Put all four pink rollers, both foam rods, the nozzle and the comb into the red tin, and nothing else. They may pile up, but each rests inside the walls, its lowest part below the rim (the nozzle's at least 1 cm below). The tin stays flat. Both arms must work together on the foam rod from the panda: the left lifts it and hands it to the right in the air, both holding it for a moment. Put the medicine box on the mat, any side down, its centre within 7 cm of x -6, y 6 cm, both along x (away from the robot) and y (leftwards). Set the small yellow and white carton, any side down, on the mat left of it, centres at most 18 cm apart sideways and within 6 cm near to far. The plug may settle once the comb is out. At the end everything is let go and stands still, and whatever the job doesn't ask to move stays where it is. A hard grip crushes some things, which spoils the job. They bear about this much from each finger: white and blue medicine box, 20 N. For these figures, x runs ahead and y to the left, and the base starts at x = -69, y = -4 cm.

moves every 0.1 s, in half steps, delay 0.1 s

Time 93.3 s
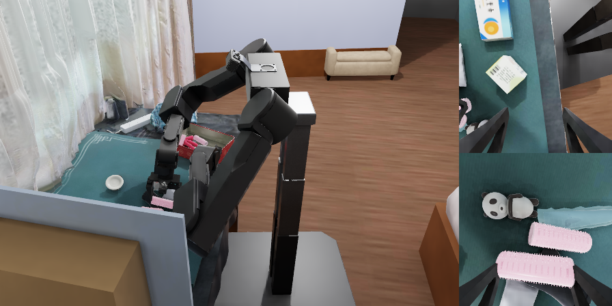C534 R442745532485596476401484497073e449688625 L486734531507596525595501470060e475686440

R521412598504502502490
R540460639508504498490
R546476639508502498490e530444622
R554484635508502496490e536440616
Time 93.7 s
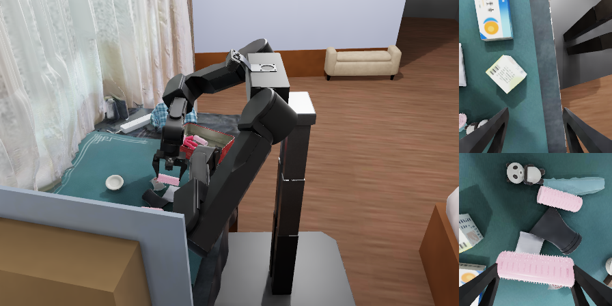C534 R449735552487597480401487499073e452681641 L486734531507596525595501470060e475686440

R556486641512498498490
R556488639510502496490
R558490639510502494490
R560490637508502494490
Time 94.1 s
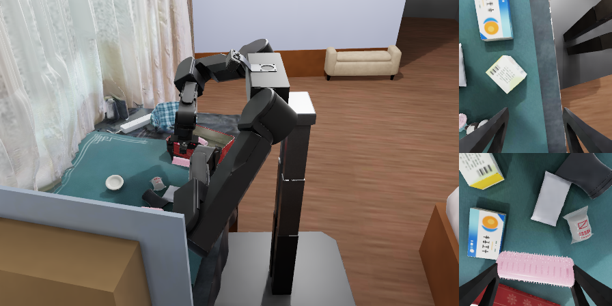C534 R460734578490599487401490497073e463671662 L486734531507596525595501470060e475686440

R560492639510504494490e595430607
R560492639512506494490e607426599
R558490639512504496490
R552488637510506498490
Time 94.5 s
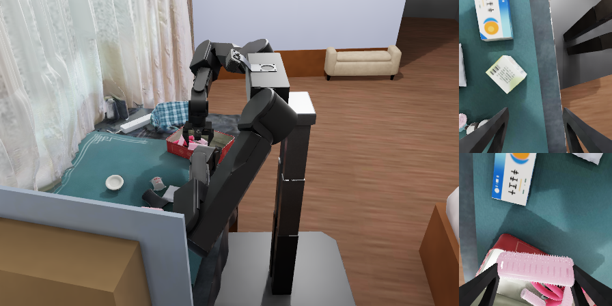C534 R472734603496600493400496497073e482660680 L486734531507596525595501470060e475686440

R554490639512508494490
R548520625510508496490
R539550610510508498490
R529576574508508494490
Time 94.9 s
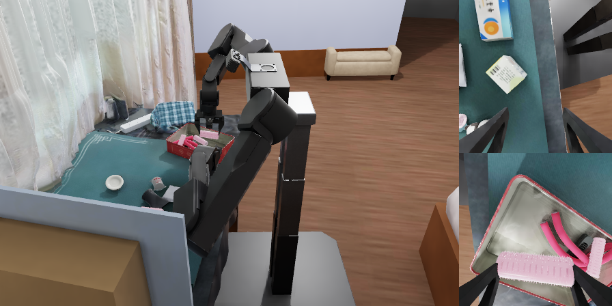C534 R481738625497600497400497498073e500651690 L486734531507596525595501470060e474686440

R518588542508506494490
R506570520504504498490
R502556502
R500532504
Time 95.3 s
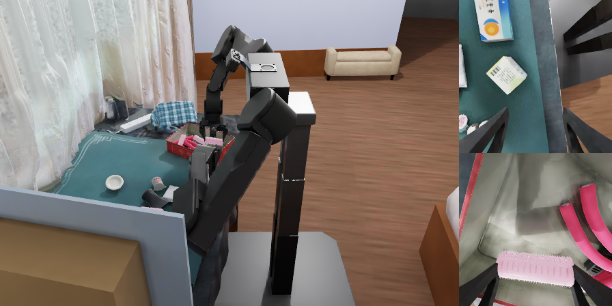C534 R484751631499600500400499501073e501654690 L485734531507596525595501469060e474686441

R500522504
R498510504
R500506502
hold
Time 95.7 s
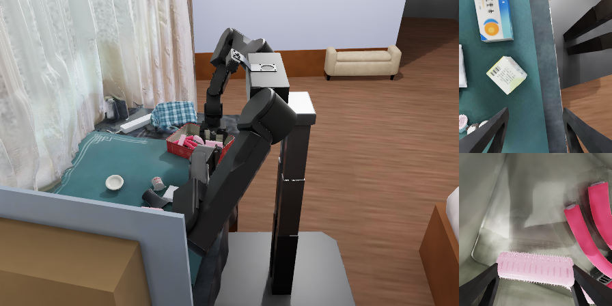C534 R484754631499600500400499501073e500656690 L485734531507596525595501469060e474686441

hold
R500502502502500500517
R500502500500500500517
R500502498500500500516
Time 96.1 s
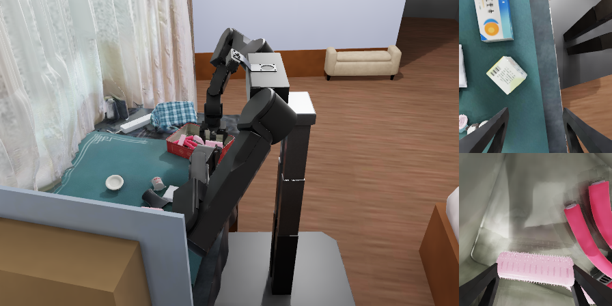C534 R484754632499600501400499501085e499656690 L485734531507596525595501469060e474686441

hold
hold
hold
hold
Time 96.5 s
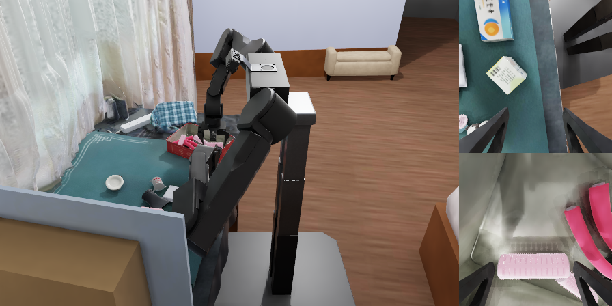C534 R484754631499600500400499501088e499656689 L485734531507596525595501469060e474686441

R500480502
R500460500
R490420488
R476388478496504504500
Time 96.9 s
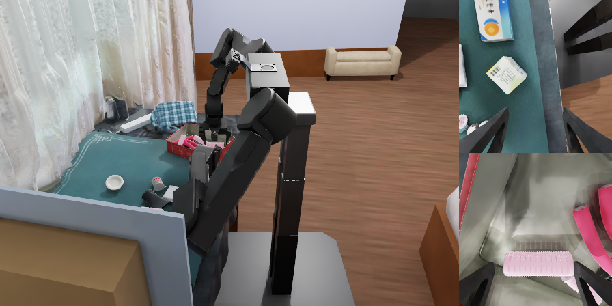C534 R487750631505600502400505500088e499655689 L485734531507596525595501469060e474686441

R442402436492506510500
R425436397490506510500
R421468361484500506500
R415478352484498506500
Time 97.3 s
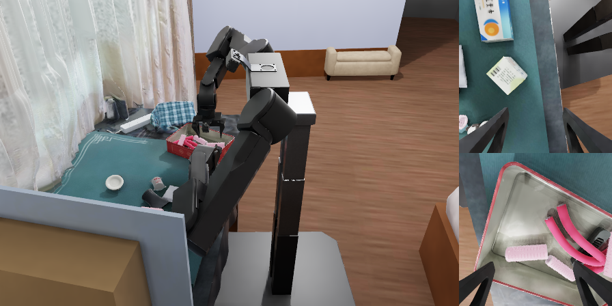C534 R477738615504600497400504507088e491656685 L485734531507596525595501469060e474686441

R417484366488502504500
R411488371488504506500e397552417
R409488373488506506500e407544413
R413490371488508504500
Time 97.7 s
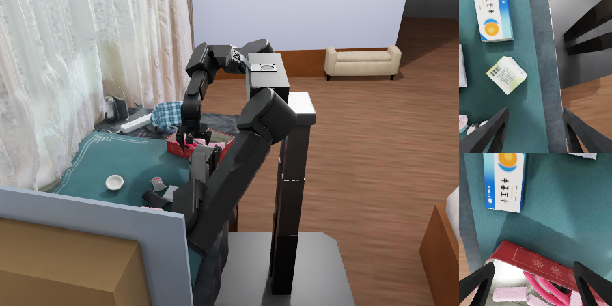C534 R463737589503599489401504509088e469668669 L485734531507596525595501469060e474686441

R417492373490508504500
R415490371488508504500
R413488373488508504500
R407486375490510504500e433492392
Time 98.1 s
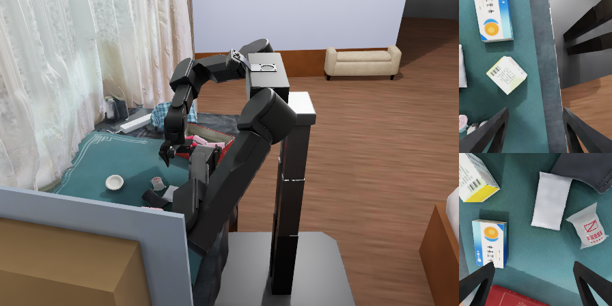C534 R451738564504598483401506513088e454674649 L485734531507596525595501469060e474686441

R405484373490510504500e439486388
R403484377492510508500
R425502398492510504500
R439508416494508502500
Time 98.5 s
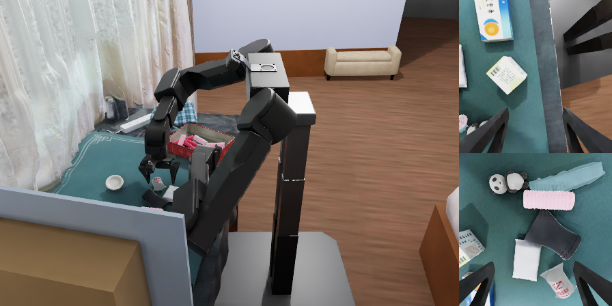C534 R437739539502597476402506517088e445676629 L485734531507596525595501469060e474686441

R456520452496506500500
R472526472
R484520492
R494516496
